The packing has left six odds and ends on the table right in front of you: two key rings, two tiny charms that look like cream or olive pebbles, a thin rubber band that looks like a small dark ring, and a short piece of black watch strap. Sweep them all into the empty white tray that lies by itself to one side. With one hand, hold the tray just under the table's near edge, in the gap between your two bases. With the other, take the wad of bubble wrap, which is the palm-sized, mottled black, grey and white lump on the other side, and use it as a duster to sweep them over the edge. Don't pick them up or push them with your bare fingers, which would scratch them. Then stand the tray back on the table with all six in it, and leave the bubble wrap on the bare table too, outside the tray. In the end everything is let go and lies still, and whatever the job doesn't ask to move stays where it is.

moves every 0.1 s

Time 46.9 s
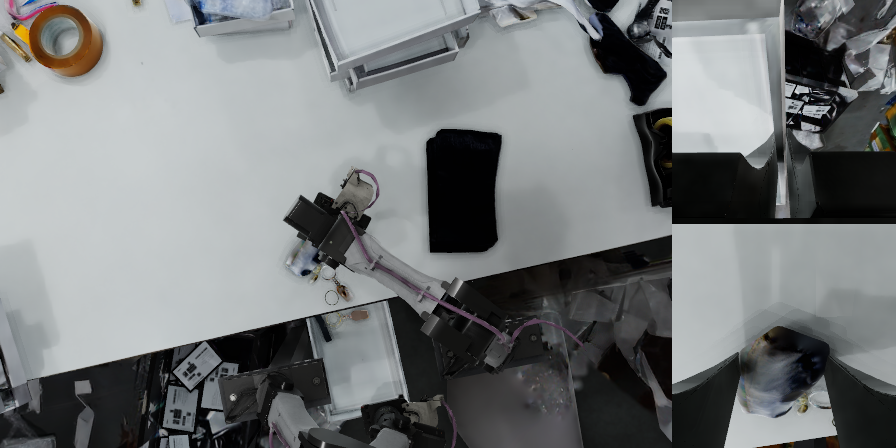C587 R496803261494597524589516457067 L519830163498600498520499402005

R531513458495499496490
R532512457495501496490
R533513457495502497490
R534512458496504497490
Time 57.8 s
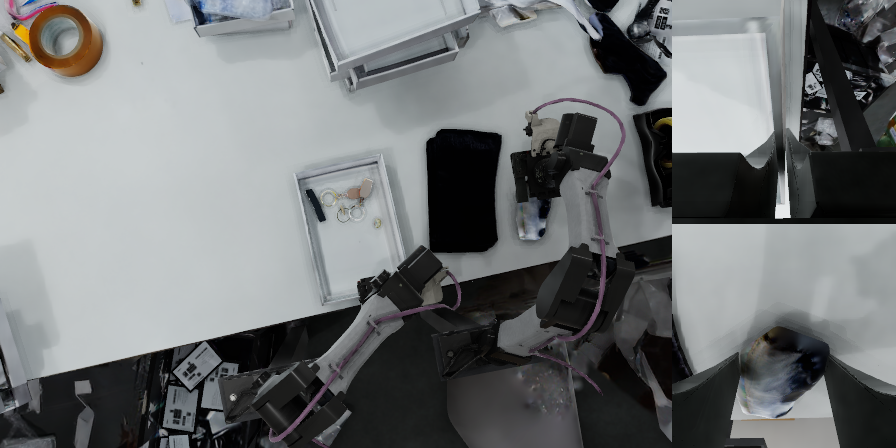C587 R606805285499600508599500516067 L517799231499600496520496402005

L505512508
L503513506
L501513504
L499511503
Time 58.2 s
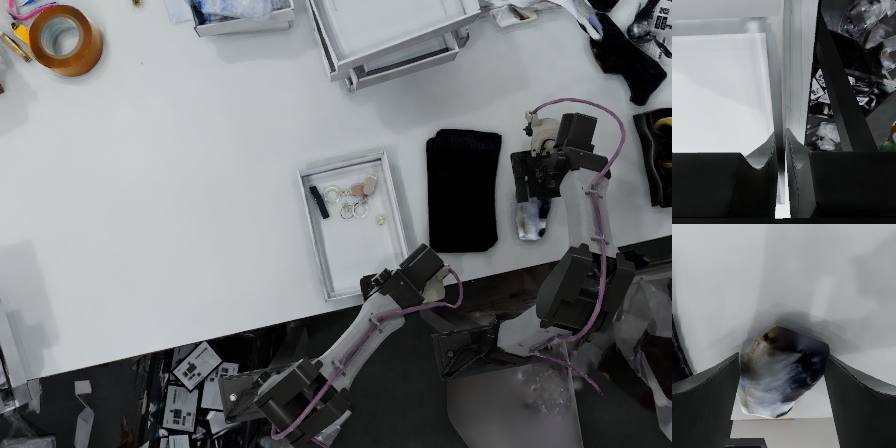C587 R606805285499600508599500516067 L518800232500600497520497402005

L498510501
L497509501
L497509501
L497509501
L497509501
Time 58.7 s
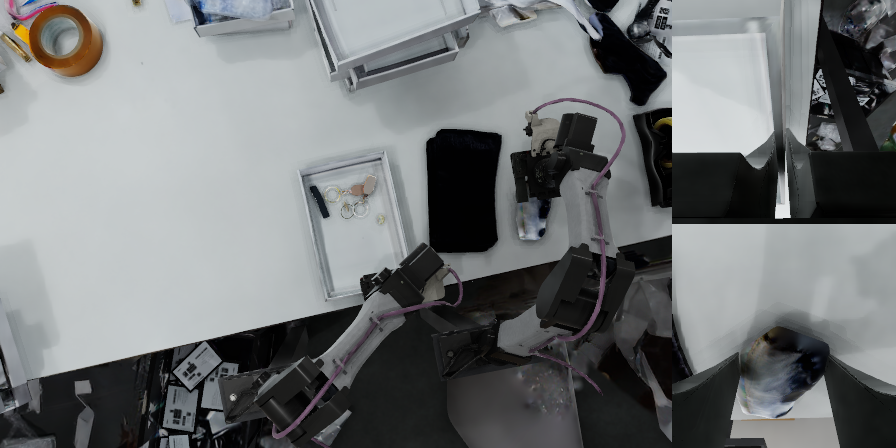C587 R606805285499600508599500516067 L518801233500600497520497402005

L498508500
L499505499
L499503498
L499502498
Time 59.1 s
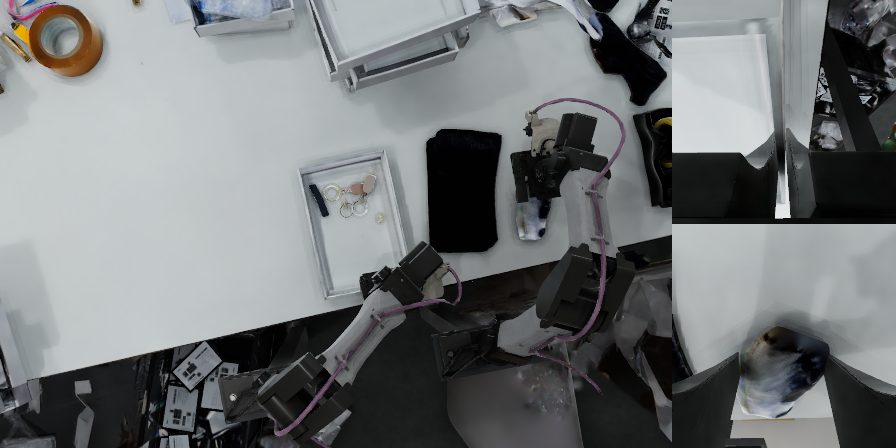C587 R606805285499600508599500516067 L518802233499600497519497402005

L499502498
L499502498
L499502498
L499502498
L499502498
L499501498
L500501499
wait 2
R500500500500500500520 L500501499499500500522
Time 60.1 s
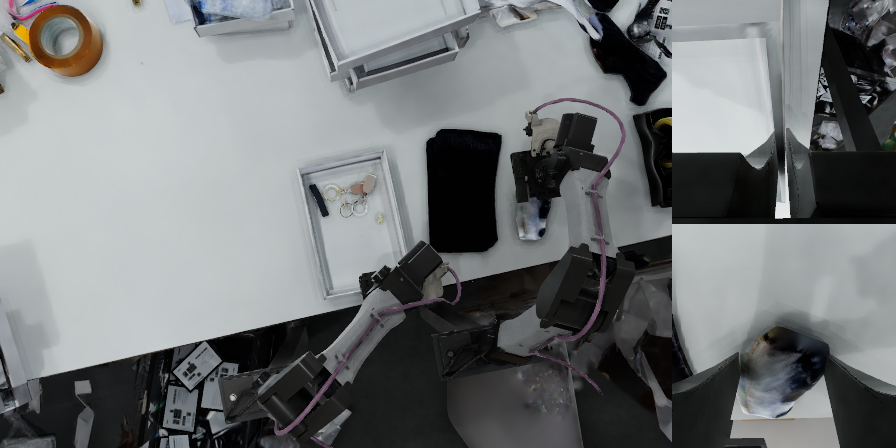C587 R606805285499600508599500516069 L518802233499600496519497402007

R500500500500500500520 L500501499499500500522
R500500500500500500516 L500500499500500500516
L503495501
L504495502
L504495502
L503495502
R501493503 L503481502
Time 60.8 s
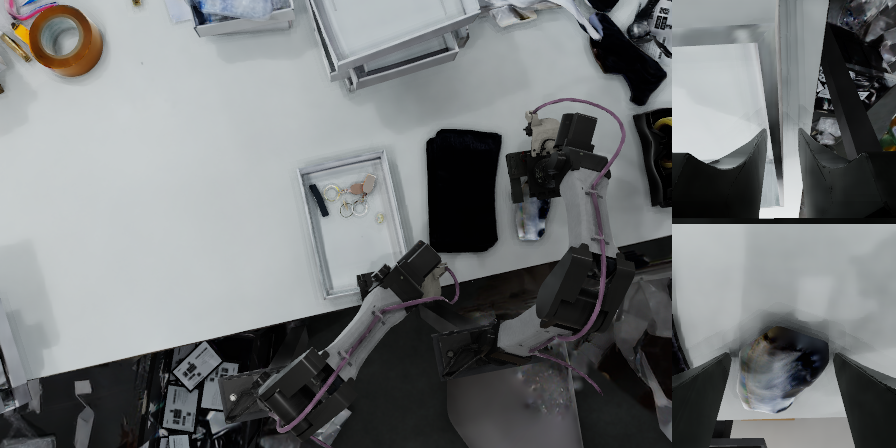C587 R606805285499600508599500516086 L516804232497600494519495402026

R502485506 L503468502
R502471507 L506457505502500497500
R503459511 L512452511505500494500
R503452512504500498500 L511453510505500494500
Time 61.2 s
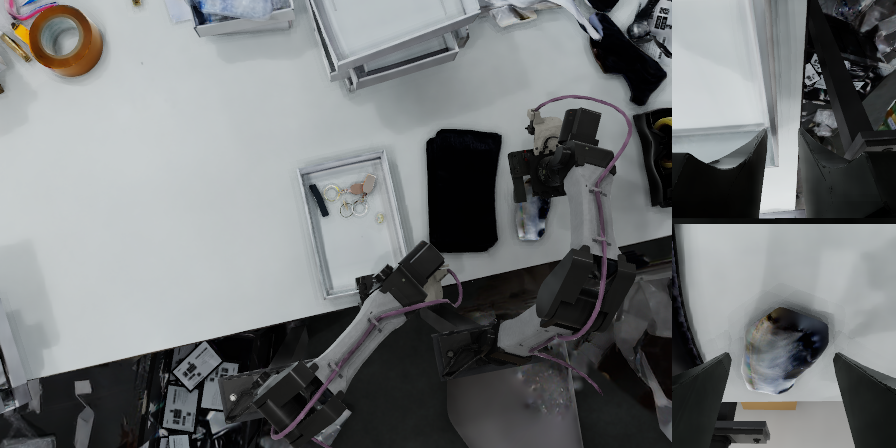C587 R606799284498600503599502516086 L516793231495600493519494402026

R503447512506500498500 L510454508504500495500
R504457512507500498500 L509467508504500496500
R504468512508500498500 L509480508504500495500
R502476509507500498500 L506489506503500497500
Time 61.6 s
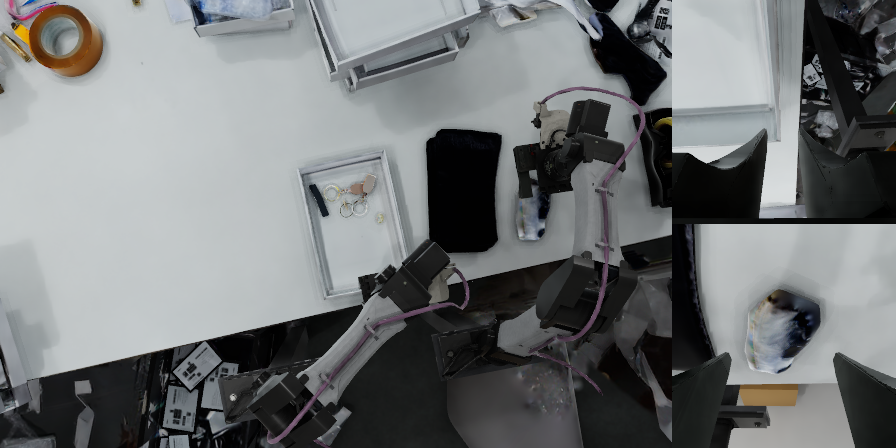C587 R606793286498600504599502516086 L517785232497600494519495402026

R501479507506500498500 L505491504502500497500
R502479507506500498500 L506491504502500497500
R502479507506500498500 L506492505503500497500
R502481507506500498500 L505493504502500497500
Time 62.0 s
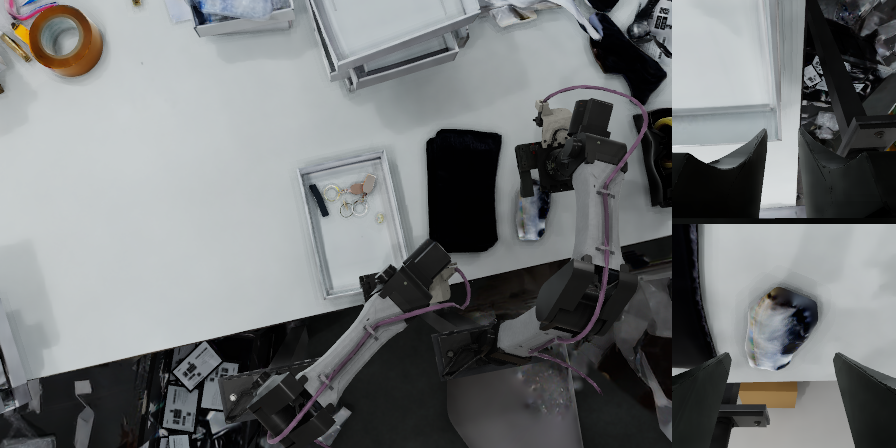C587 R607790287499600506599500516086 L518784233498600495519495402025

R502487505505500499500 L503495503
R501494501 L502497502
hold
hold
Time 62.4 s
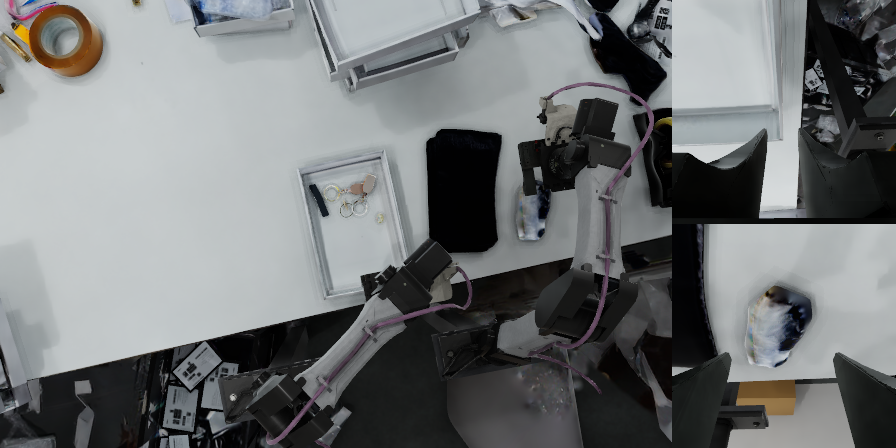C587 R607787288499600510599499516086 L518783233500600496519496402025

hold
hold
hold
hold
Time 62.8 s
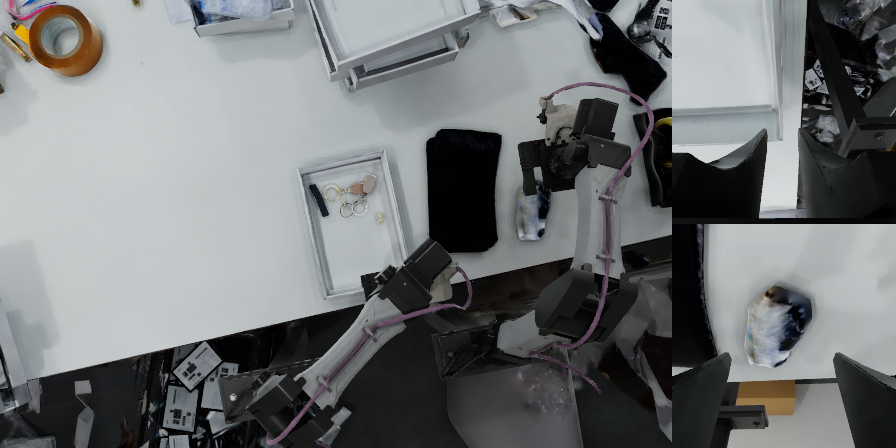C587 R607787288499600510599499516086 L518783233500600496519496402025

hold
hold
hold
hold
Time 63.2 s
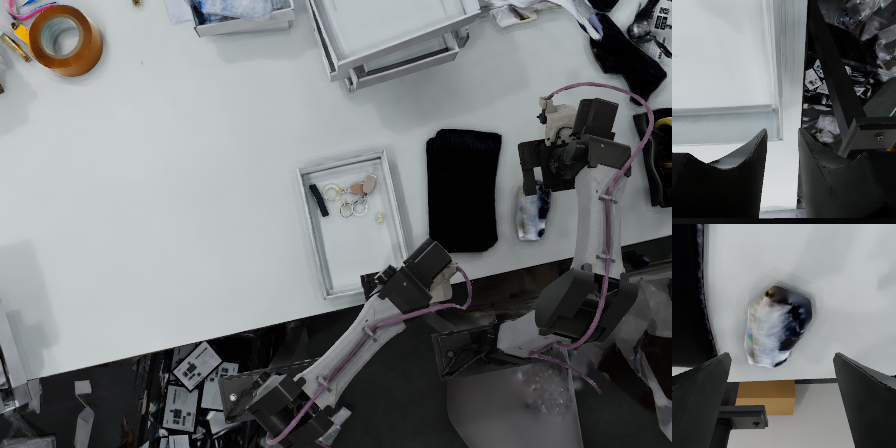C587 R607787288499600510599499516086 L518783233500600496519496402025

hold
hold
hold
hold
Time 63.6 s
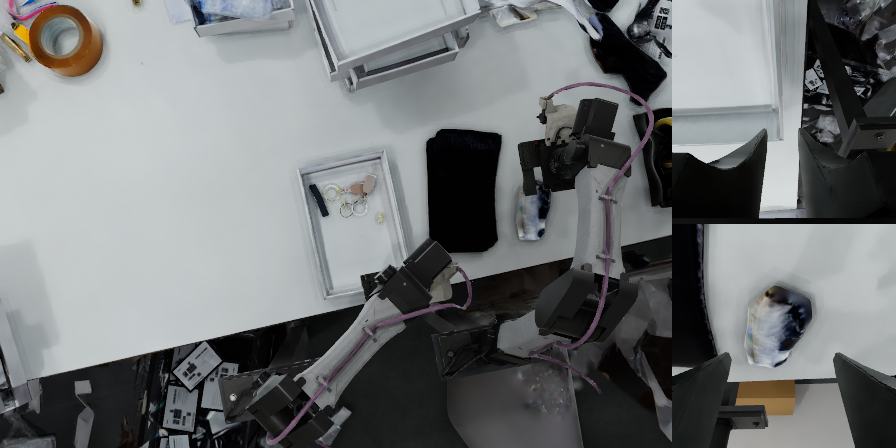C587 R607787288499600510599499516086 L518783233500600496519496402025

done
